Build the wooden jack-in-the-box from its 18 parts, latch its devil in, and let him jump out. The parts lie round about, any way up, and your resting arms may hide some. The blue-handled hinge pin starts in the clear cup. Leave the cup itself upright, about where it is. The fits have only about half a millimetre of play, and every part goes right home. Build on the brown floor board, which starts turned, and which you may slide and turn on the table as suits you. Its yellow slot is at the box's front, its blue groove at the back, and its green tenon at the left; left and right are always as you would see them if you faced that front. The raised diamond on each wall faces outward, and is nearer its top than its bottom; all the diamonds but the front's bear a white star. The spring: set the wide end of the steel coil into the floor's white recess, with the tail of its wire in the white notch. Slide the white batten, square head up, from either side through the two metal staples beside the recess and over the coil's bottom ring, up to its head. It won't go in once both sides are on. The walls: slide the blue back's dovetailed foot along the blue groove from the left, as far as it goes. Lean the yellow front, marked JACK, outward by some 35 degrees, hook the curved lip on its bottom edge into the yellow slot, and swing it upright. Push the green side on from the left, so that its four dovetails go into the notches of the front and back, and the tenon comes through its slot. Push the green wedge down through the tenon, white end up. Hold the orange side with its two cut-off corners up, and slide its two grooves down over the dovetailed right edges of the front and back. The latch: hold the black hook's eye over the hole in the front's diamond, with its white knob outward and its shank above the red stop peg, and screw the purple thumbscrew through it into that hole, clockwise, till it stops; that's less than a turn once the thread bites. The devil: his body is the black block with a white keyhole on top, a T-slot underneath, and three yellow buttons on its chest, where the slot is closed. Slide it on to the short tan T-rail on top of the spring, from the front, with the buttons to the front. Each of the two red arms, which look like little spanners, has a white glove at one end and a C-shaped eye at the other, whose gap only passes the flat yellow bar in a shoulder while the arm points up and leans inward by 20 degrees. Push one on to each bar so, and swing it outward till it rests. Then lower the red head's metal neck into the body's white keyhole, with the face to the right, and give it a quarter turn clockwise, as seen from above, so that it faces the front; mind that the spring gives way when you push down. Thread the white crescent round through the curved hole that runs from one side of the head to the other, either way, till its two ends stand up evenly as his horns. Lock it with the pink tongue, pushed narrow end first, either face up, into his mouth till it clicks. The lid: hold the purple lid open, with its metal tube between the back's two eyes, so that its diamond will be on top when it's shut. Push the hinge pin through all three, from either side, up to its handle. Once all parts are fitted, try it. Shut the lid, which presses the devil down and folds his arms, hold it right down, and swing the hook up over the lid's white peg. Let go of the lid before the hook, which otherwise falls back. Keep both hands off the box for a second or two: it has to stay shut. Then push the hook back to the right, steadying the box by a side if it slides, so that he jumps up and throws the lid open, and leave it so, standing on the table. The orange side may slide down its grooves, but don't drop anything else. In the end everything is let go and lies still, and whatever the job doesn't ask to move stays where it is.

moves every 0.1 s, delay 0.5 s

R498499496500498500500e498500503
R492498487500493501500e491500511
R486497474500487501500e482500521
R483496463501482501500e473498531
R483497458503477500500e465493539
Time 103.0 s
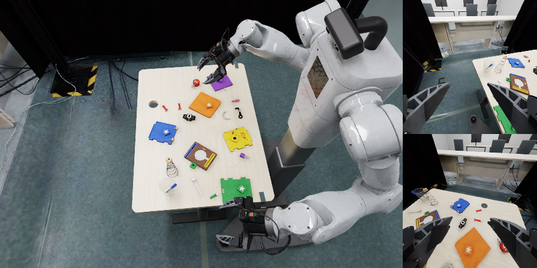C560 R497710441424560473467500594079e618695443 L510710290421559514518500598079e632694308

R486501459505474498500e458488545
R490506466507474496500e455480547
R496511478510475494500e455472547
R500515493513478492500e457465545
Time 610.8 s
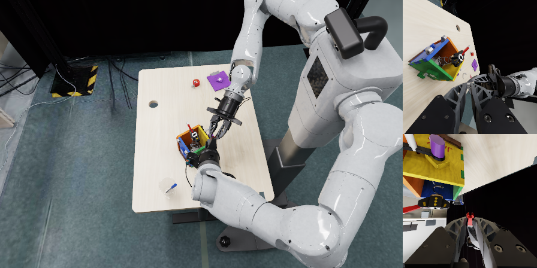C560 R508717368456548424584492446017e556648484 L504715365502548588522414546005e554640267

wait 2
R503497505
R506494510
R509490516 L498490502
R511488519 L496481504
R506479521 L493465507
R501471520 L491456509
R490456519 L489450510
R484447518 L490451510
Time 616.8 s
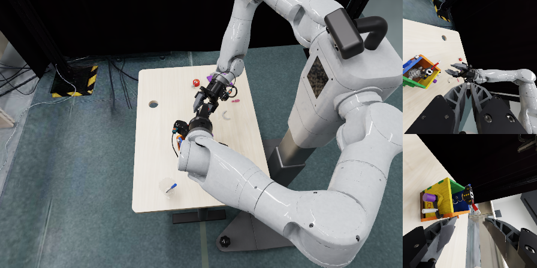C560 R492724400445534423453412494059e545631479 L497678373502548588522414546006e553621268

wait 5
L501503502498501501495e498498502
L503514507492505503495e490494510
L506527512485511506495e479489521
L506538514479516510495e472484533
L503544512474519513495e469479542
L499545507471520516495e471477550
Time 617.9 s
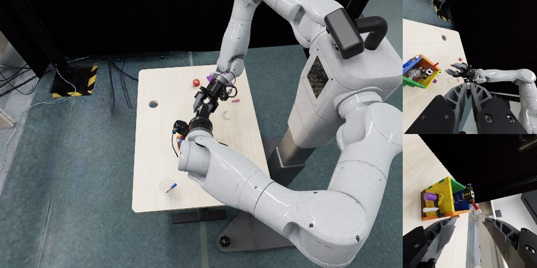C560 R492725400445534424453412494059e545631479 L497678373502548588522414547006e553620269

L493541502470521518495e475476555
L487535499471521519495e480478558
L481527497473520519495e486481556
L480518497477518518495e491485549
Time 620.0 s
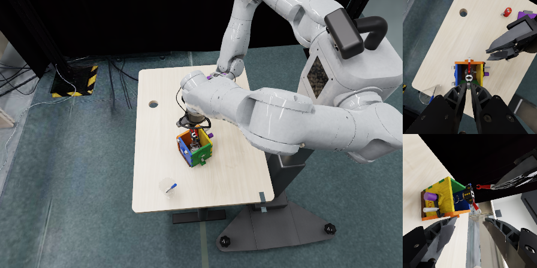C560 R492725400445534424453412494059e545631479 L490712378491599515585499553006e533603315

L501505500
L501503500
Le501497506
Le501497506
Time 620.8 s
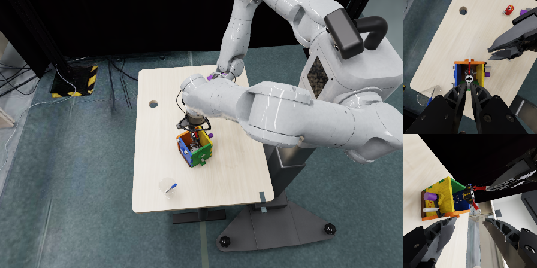C560 R492725400445534424453412494059e545631479 L490715378491599515585499553006e533602318

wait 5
L499500501499501500495
L499500502497502500495
L498500502
hold
hold
hold
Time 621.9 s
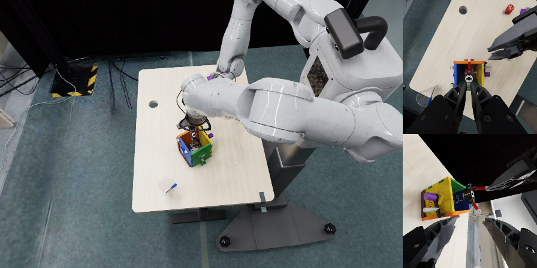C560 R492725400445534424453412494059e545631479 L490715378492599514585500553006e533601319

L501502500
L501503499
L501503499
L501504498e502496506
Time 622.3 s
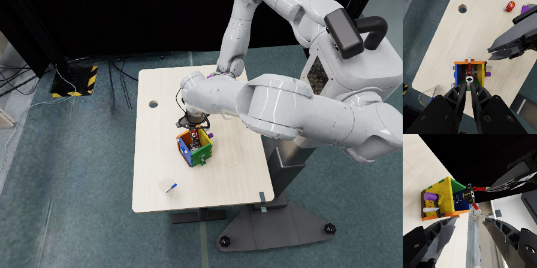C560 R492725400445534424453412494059e545631479 L490715378492599512586501551006e533601321

L501504498e502496507
L500503497
L500503498
L501504498
L501505498
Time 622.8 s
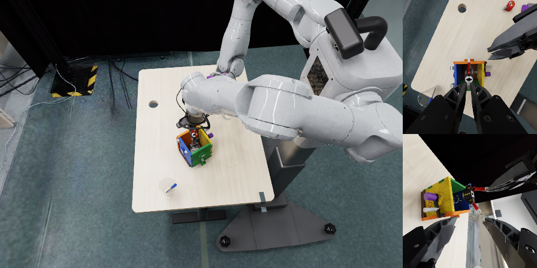C560 R492725400445534424453412494059e545631479 L490716379492599513586501551006e533602321

L501505498
L501505498
L501505498
L501505497
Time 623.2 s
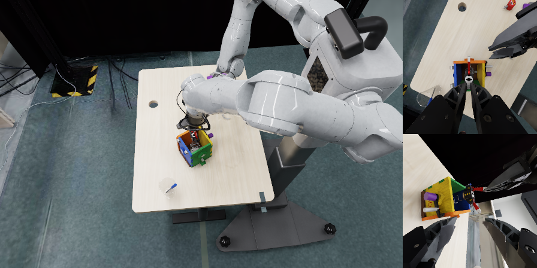C560 R492725400445534424453412494059e545631479 L490717378492599512586501551006e533601323

L501505497
L501503498e501498503
L500502499e501498503
L500500499
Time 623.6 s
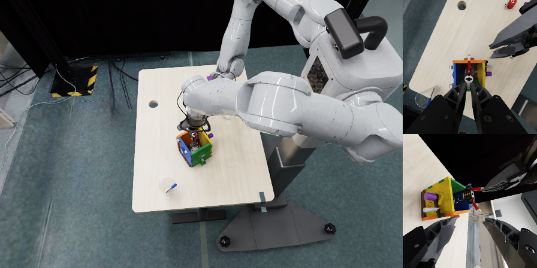C560 R492725400445534424453412494059e545631479 L490718378492599512586501551006e533602323

hold
hold
hold
hold
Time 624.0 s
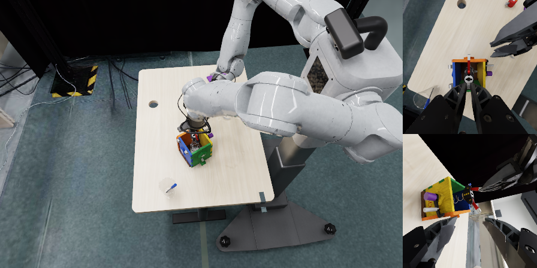C560 R492725400445534424453412494059e545631479 L491720377492599512586501551006e533602323

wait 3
L501499498507500504495
L502498496514500508495
L505498493516500508495
L505498494515500508495
L505499494515500509495
L505500494516500509495
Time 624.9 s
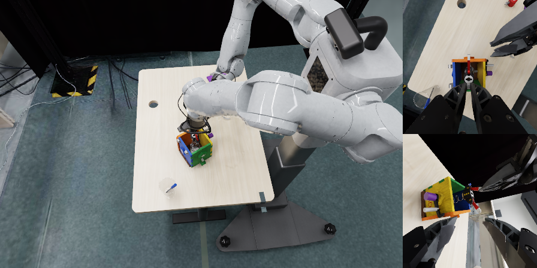C560 R492725400445534424453412494059e545631479 L491720377490598514586501551006e533602322

L506501493516500509495
L506502493515500508495
L506502494515500508495
L505502493516499509495
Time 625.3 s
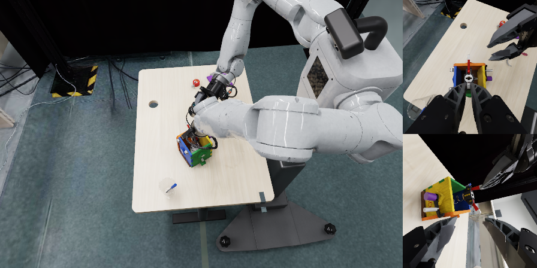C560 R492725400445534424453412494059e545631479 L491719375478591536586501551006e535601307

L505503493516499509495
L504504494516500508495
L504504494516500508495
L503504494515499509495
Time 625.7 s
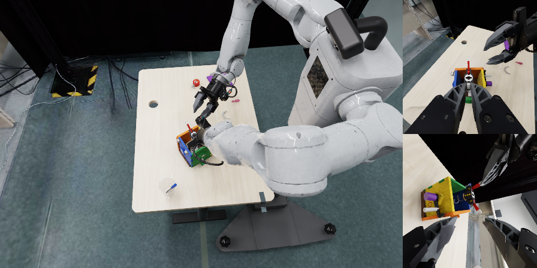C560 R492725400445534424453412494059e545631479 L493718373467576556586501550006e538606294

L502504495514499508495
L501504496513500507495
L500504496510499506495
L501504496510499505495
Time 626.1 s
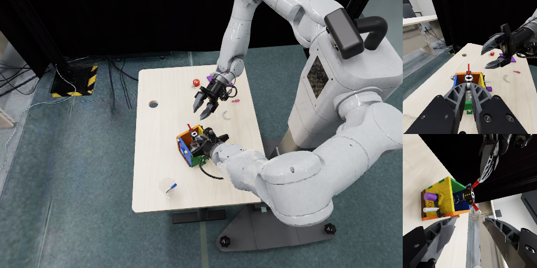C560 R492725400445534424453412494059e545631479 L494718371458556571586501550006e540615285

L501503497511500506495e510533487
L500504497510500506495e514536485
L499502498506499503495
hold
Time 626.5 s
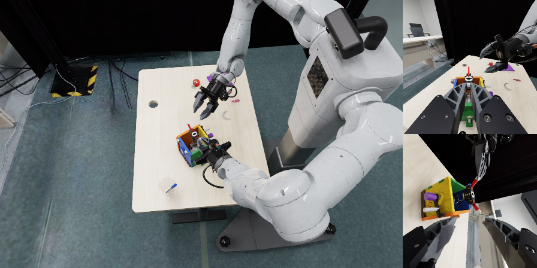C560 R492725400445534424453412494059e545631479 L495720370453536580586501551006e541627280

hold
hold
hold
L499500500500500500514
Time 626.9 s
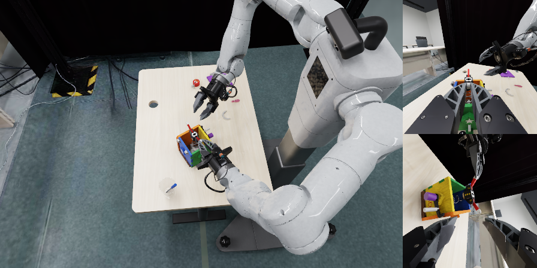C560 R492725400445534424453412494059e545631479 L496721368450521584586500551006e544638276

L500500500500500500514
L500500500500500500511
hold
hold
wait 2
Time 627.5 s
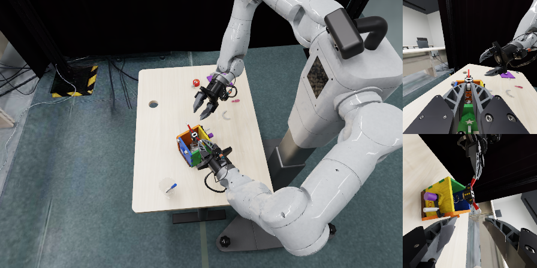C560 R492725400445534424453412494059e545631479 L496721368450520584586500551012e545639276

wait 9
R500488500 L502499497
R500476500 L504499494
R499467500 L505498491e515504486
R498467500 L505497491e518505483
R498471500 L503497492
R499476500 L503498495
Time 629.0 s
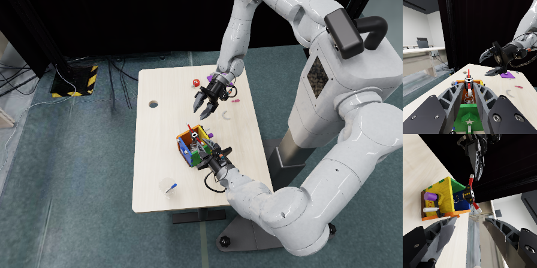C560 R492724400446535424453412494059e546630480 L496721368450520584586500551018e545639275

R499483500 L503499496
R499486500500500501495 L502499497e511504492
R500488500500500500495 L502498497e512506491
R500489499 L501498498
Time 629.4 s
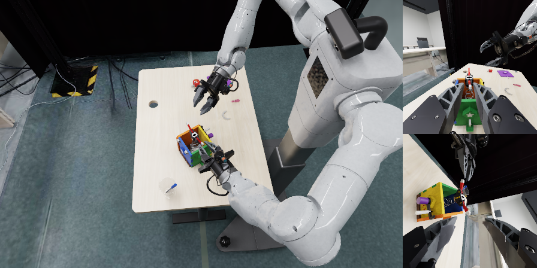C560 R492714400446535424453412493059e552624484 L498720365450520584586501551018e550640271

R500491500 L501499499
R500493500 L501500499
R500494500 L501500499
R500494499 L502499499e508505495
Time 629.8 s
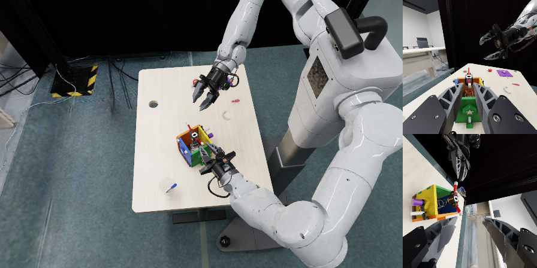C560 R492707400445535424453412493057e557621486 L499720363450521584586501551018e552640269

R501495500 L502499499e509505494
R501495500
R501497500
R500498499
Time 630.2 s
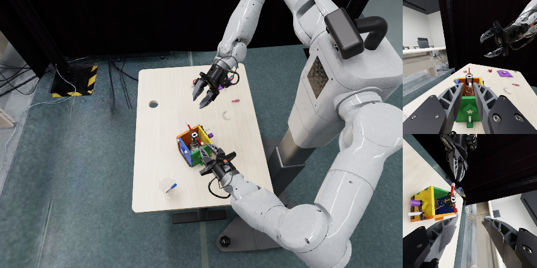C560 R491704400445535424453412493055e560620487 L499719363450520584586500551018e554641267

hold
hold
R501502501500499501500e499500500
R500508505503497502500e496499498
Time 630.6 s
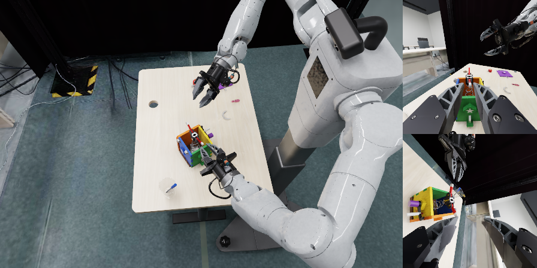C560 R491702400445535424453412493055e561619488 L499719362450520584586500551018e556642266

R500518511508493503500e492497495
R500526517513490504500e487496493
R501534524516487505500e483495490
R504541530519483505500e479496487
R506548536522479504500e476498484
